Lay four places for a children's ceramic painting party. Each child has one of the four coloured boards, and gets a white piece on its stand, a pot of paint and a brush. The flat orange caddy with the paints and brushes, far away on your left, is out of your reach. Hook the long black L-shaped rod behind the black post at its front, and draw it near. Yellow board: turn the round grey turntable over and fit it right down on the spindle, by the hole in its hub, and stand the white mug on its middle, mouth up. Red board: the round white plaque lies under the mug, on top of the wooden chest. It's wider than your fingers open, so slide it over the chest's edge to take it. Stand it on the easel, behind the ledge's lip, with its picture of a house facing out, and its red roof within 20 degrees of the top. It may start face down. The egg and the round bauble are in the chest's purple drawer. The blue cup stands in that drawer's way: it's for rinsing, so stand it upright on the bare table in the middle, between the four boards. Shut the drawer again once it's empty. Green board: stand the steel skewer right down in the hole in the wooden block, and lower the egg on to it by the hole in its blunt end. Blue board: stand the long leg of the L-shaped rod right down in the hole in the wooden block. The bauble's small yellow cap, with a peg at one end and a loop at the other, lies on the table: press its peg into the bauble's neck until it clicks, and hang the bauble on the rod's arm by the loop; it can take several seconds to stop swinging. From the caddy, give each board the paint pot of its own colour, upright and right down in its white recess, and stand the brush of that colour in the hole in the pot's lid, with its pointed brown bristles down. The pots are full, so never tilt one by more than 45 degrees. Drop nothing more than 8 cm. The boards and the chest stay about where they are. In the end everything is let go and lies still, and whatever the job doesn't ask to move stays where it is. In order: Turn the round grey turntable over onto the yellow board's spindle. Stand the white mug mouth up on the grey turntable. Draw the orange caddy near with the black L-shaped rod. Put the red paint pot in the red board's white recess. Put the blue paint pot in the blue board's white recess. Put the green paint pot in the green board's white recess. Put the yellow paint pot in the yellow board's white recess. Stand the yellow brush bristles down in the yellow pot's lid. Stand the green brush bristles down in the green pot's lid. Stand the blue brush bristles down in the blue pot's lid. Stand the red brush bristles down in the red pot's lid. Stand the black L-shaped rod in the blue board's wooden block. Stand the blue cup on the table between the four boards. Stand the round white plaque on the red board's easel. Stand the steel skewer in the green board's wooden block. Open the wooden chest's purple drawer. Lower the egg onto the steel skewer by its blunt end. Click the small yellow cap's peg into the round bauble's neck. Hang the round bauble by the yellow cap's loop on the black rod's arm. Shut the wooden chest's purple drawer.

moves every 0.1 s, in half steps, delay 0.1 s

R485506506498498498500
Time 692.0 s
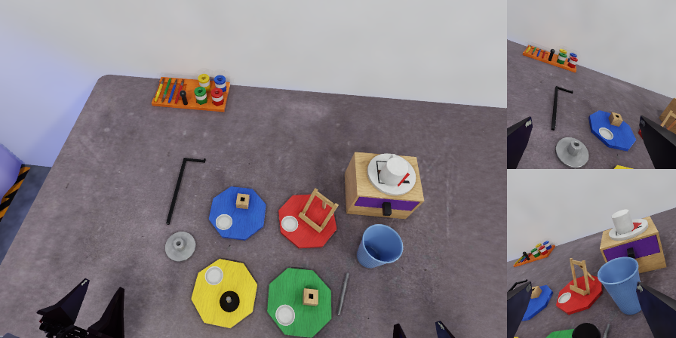C559 R567642258488511599591541507091 L436647275530508595588460475091

R469512514494494497500
R451520526489492495500
R435522532489490493500
R416528540487486489500
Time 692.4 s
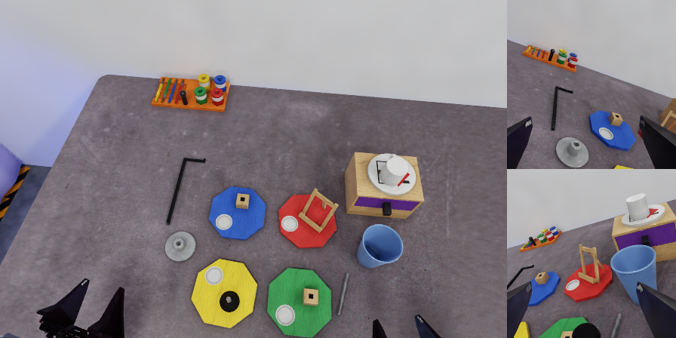C559 R558646261481518597591539511091 L436647275530508595588460475091

R403532547485484488500
R393528550486482487500
R389522553489480489500
R389524553488478487500
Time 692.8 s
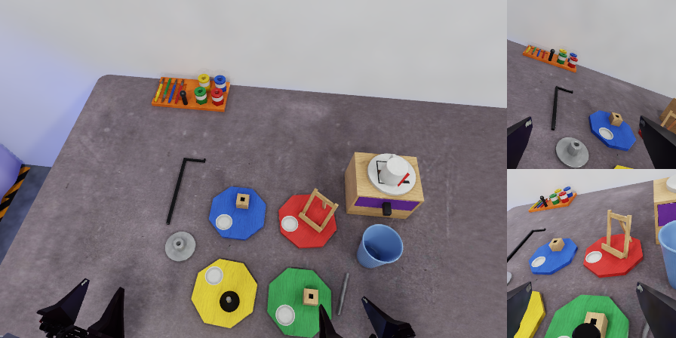C559 R541654268472532591593533517091 L436647275530508595588460475091

R387528551488476485500
R383530550488474483500
R383534548486472481500
R382536546488472481500
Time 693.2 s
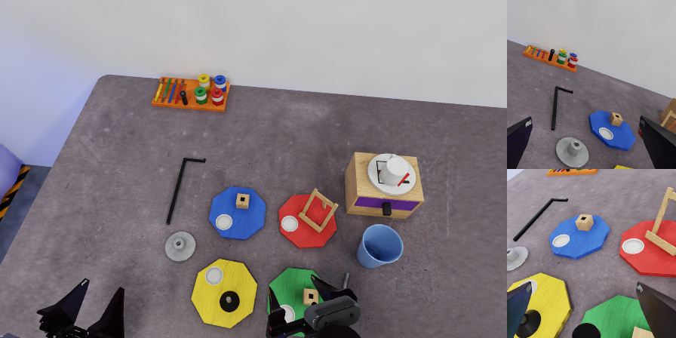C559 R517662279462546580592524530091 L436647275530508595588460475091

R384542543486470479500
R384546543485468476500
R386548541487468473500
R386552539487468473460
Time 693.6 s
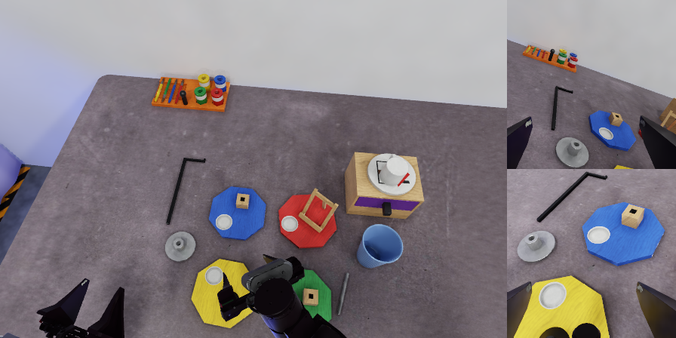C559 R497668288455557569589517543091 L436647275530508595588460475091

R388554539487468473460
R395552536489468473467
R403552531489470473486
R430544520492476479495
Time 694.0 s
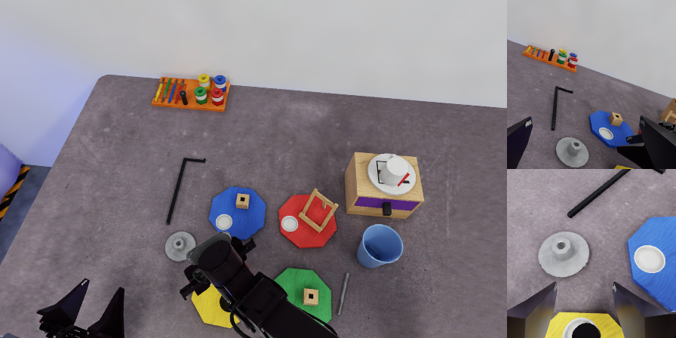C559 R472676298452569555579506561047 L436647275530508595588460475091

R457538509492484483500
R474528505495490489500
R480522502495492493500
R480522502495492493500
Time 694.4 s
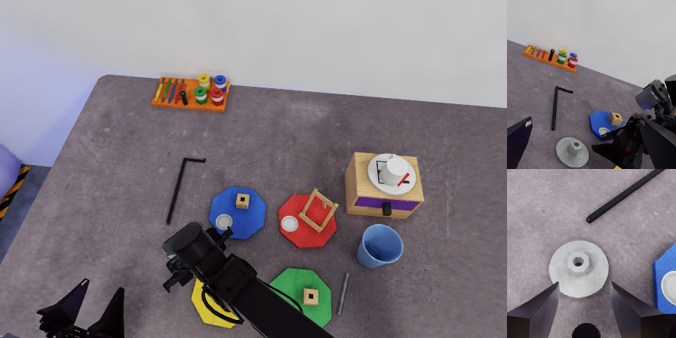C559 R464680302454574548574502568045 L436647275530508595588460475091

R480522502497492492500
R488522497497494494500
R493520495
R496516496
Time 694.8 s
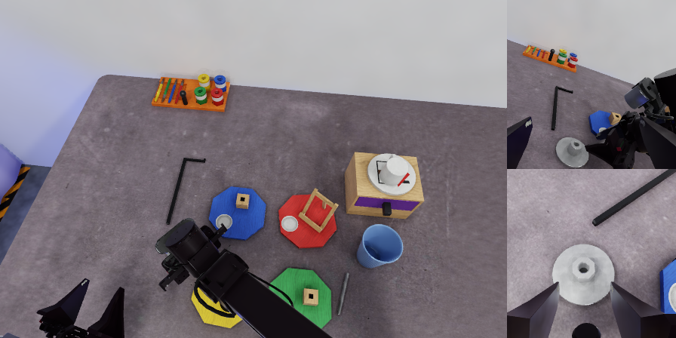C559 R462681302454576546572500570045 L436647275530508595588460475091

R496514498
R496514498
R496516498
R498514496
R498506498
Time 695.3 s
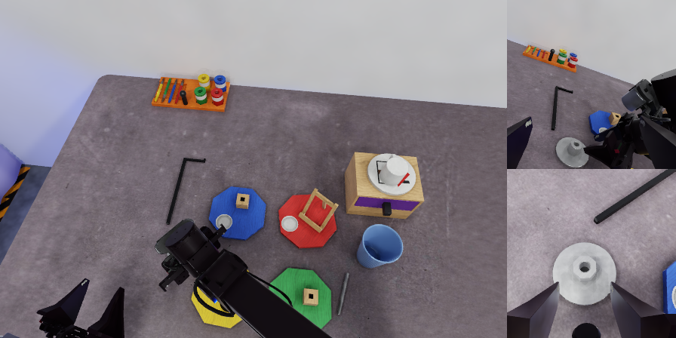C559 R461682302455577546571500570045 L436647275530508595588460475091

hold
hold
hold
hold
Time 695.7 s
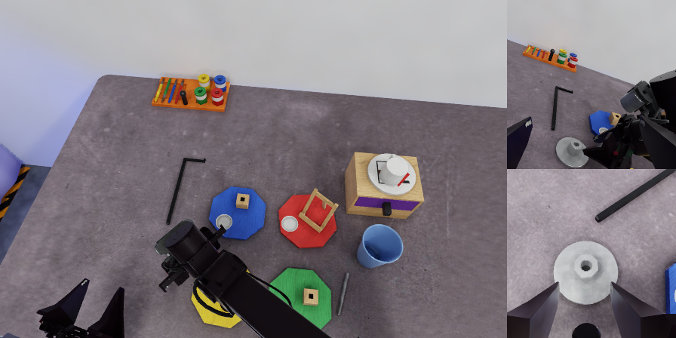C559 R461683302455577545571501570045 L436647275530508595588460475091

hold
R491512509
R484524518
R482534520
R480534522502500500500
R484526522
